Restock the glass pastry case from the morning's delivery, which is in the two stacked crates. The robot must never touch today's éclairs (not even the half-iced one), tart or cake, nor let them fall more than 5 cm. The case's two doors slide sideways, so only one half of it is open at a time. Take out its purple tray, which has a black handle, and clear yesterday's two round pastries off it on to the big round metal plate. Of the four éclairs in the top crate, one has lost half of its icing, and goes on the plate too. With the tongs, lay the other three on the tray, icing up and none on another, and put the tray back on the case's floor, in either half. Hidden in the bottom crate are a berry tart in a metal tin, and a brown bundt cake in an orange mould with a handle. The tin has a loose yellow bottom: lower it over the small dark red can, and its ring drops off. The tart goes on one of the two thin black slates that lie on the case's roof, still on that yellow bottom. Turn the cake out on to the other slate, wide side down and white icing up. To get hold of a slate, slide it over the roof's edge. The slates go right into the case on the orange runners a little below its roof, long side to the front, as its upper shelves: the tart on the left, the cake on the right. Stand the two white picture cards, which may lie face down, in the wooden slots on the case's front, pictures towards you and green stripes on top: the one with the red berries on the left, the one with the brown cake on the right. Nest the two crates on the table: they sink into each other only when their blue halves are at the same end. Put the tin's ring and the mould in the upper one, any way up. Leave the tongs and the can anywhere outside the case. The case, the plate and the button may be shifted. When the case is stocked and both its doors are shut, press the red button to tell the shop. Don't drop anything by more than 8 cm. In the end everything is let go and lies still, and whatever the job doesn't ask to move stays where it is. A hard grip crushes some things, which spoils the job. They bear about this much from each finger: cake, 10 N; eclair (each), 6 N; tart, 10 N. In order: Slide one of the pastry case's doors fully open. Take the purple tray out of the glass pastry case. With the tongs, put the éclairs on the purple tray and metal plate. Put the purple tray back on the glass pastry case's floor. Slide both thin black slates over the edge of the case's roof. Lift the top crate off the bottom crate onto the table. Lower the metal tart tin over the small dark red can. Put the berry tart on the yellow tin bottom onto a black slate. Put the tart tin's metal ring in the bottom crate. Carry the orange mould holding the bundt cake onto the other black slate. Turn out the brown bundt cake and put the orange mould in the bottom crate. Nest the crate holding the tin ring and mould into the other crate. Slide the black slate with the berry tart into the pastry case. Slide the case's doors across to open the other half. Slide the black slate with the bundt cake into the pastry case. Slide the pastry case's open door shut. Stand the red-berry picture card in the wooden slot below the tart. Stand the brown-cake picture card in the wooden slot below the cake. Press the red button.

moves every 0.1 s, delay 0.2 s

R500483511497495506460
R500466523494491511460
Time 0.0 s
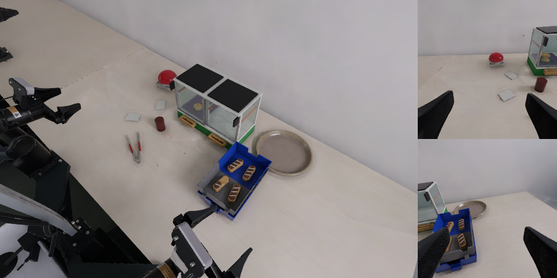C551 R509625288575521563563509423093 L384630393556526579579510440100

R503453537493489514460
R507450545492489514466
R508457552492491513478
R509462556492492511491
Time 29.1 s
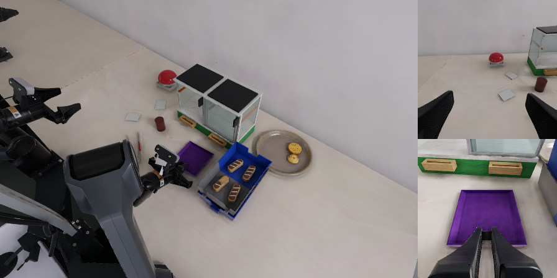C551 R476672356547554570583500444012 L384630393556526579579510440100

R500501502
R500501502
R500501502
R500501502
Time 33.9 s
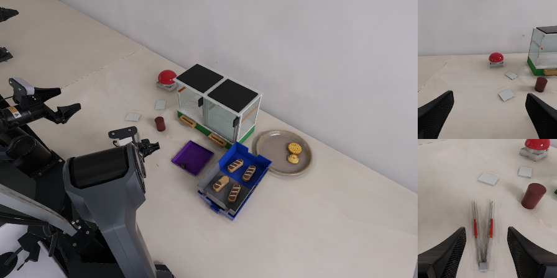C551 R432662370473556578595500532055 L384630393556526579579510440100

R499505498
R500505498
R500504499
R500503499
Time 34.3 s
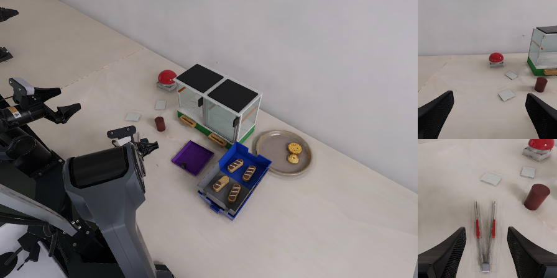C551 R431663370472557577594500534055 L384630393556526579579510440100

hold
hold
hold
hold
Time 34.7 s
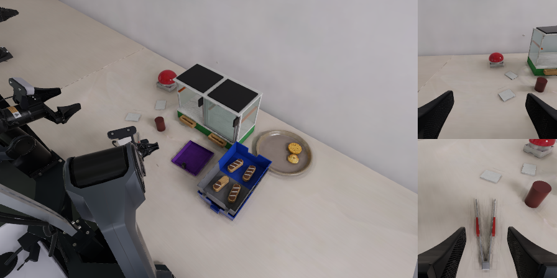C551 R431664370472558577594501534055 L384630393556526579579510440100

R497507507
R495513513
R494514514
R495513512
R496511510
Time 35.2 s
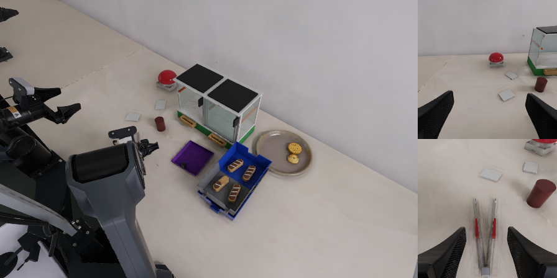C551 R430668373473559576594501534055 L384630393556526579579510440100

R496509508
R497506507
R497502506503499501500
R498502505503500501500
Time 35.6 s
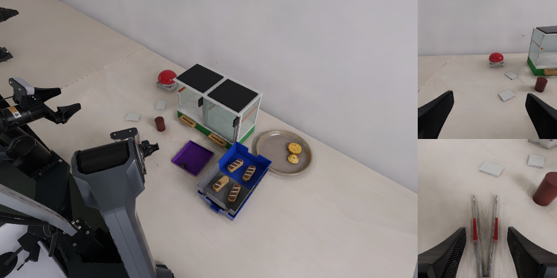C551 R429673375473560575594501534055 L384630393556526579579510440100

R498502504503500501500
R499504504
R499504504
R499501504
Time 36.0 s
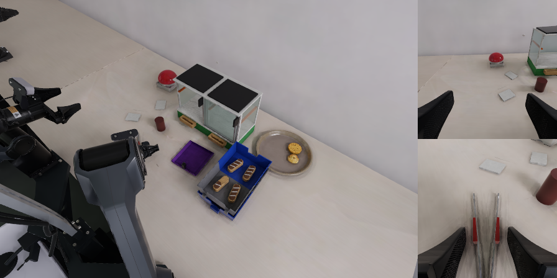C551 R429675375472560575594501534055 L384630393556526579579510440100

R500497503
R500495503
R500495503
R500495503
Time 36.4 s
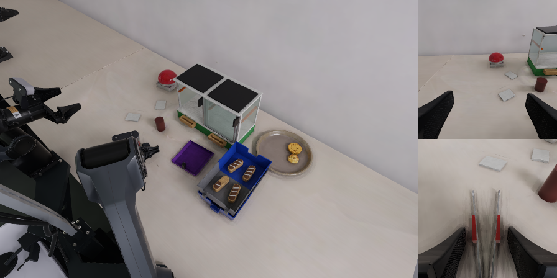C551 R429676375472559575594501534055 L384630393556526579579510440100

R500495503
R500496502
R500497501
hold
hold
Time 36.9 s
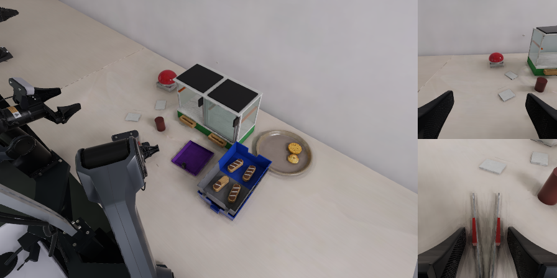C551 R429675376472558577594501534055 L384630393556526579579510440100

hold
R500500500500500500495
R500500500500500500495
R500500500500500500492
R500500500500500500492
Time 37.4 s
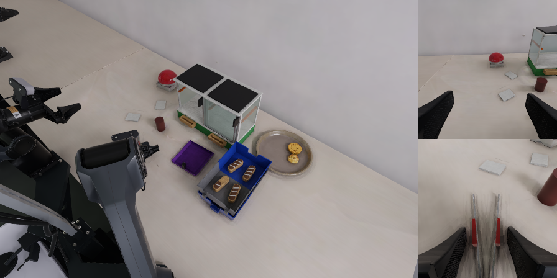C551 R429675376472558577594501534050 L384630393556526579579510440100

R500500500500500500492
R500500500500500500492
R500500500500500500492
R500500500500500500492
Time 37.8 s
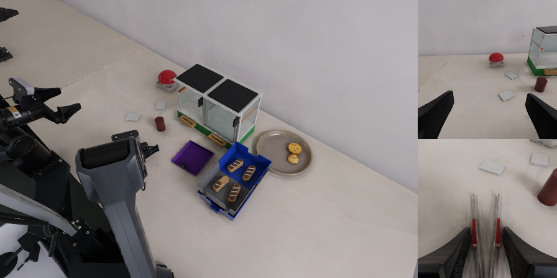C551 R429675376472558577594501534039 L384630393556526579579510440100

R500500500500500500495
hold
hold
hold
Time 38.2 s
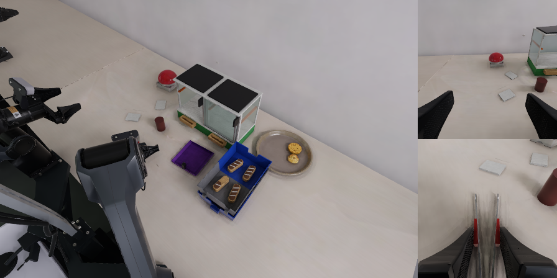C551 R429675376472558577594501534034 L384630393556526579579510440100

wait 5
R504481500499501500500
R507462499498502500500
R522454497493507501500
R537457495488511501500
R547471492485514501500
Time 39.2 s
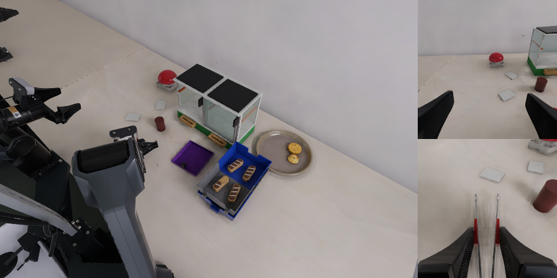C551 R429665376472558577594501533034 L384630393556526579579510440100

R549481491485515501500
R541487491487513501500
R540490490488513502500
R541490488488513501500
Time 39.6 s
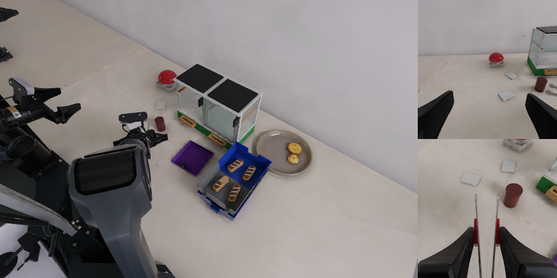C551 R444657374483568571598506517034 L384630393556526579579510440100

R539491488489512501500
R539490486489513501500
R540489483489513500500
R538489483490512500500
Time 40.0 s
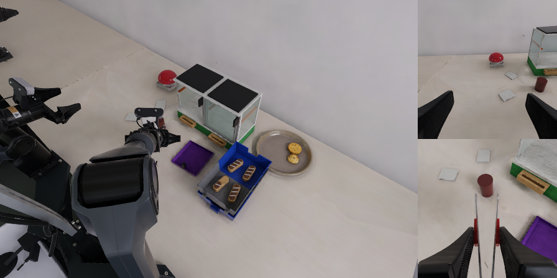C551 R456654371491576564600510502034 L384630393556526579579510440100

R538489480490512501500
R539488478490513501500
R536489478490513501500
R534488475489514502500
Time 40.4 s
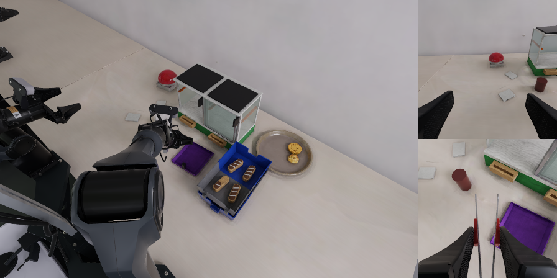C551 R469649365500583556599509487034 L384630393556526579579510440100

R534488472489514502500
R532488472490513502500
R532487470490513502500
R531487468490514502500
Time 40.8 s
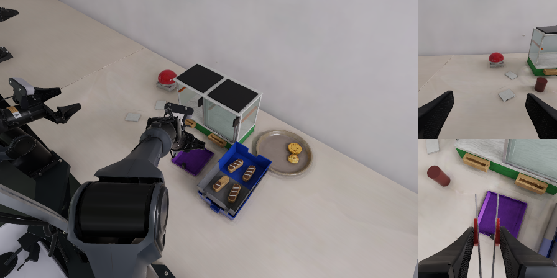C551 R478646358505588548596509473034 L384630393556526579579510440100

R528487469490514502500
R526488466490514502500
R526489463489515502500
R524490465490513501500
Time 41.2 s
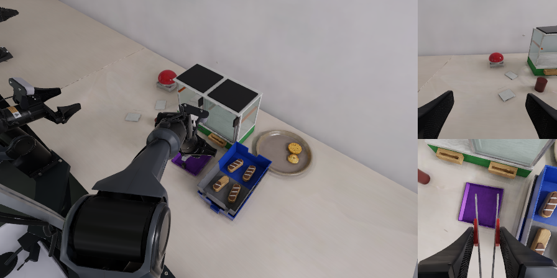C551 R486642349509592539591508459034 L384630393556526579579510440100

R523494464490513501500
R520497465491511501500
R517499468491510501500
R514503470491508501500
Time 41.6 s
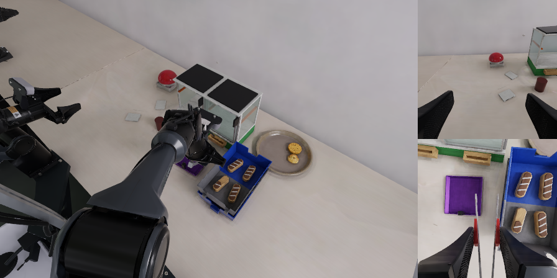C551 R493639340512595529584506446034 L384630393556526579579510440100

R511506472492507501500
R509507474493506501500
R507507477493505500500
R505505482494504500500
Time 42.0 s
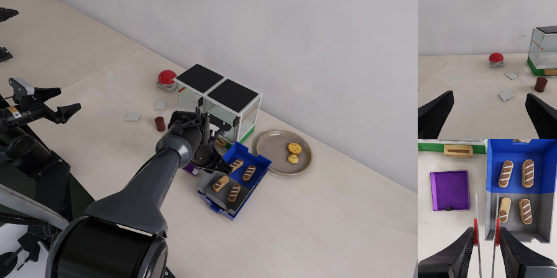C551 R497639333512596523580504440034 L384630393556526579579510440100

R505505484494503500500
R505505484495503500500
R505506482495503500500
R505506482494504500500
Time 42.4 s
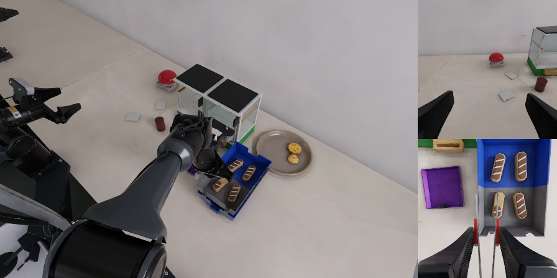C551 R498640331513597521578503438034 L384630393556526579579510440100

R504505484494503500500
R503504486495502500500
R503504488496502500500
R502503490496501500500
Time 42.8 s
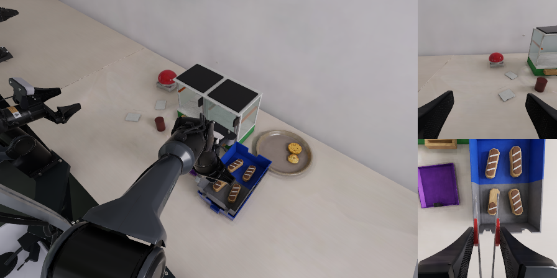C551 R498640328513597519577502436034 L384630393556526579579510440100

R502503491497501500500
R502503491497501500500
R502503491497501500500
R501502493497501500500
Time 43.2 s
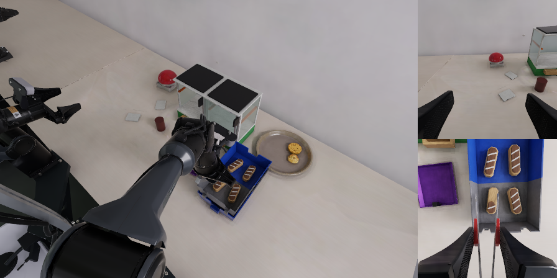C551 R499641328513597518577502436034 L384630393556526579579510440100

R501501495
R500501497
hold
hold
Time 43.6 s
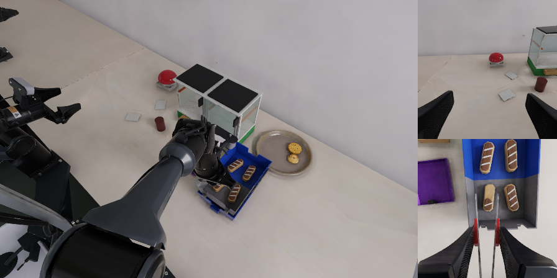C551 R499641326513598516576500435034 L384630393556526579579510440100

hold
hold
R499509501500504500500
R499516502500508500500
R499516503500507500500
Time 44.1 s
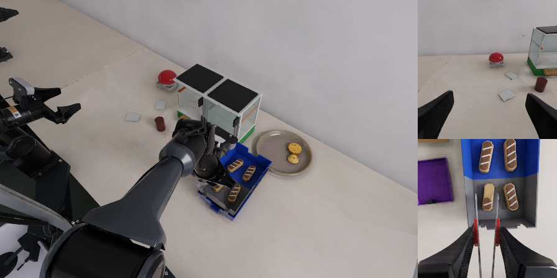C551 R499642325513598514574500433034 L384630393556526579579510440100

R499516505501505500500
R498516506
R498516506
R499513505501501500500
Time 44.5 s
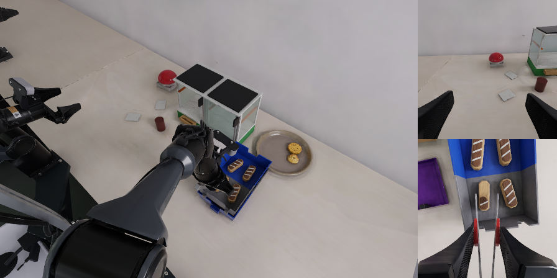C551 R499647325514598513570499428034 L384630393556526579579510440100

R499511505
R499511505
R499512505
R498512505
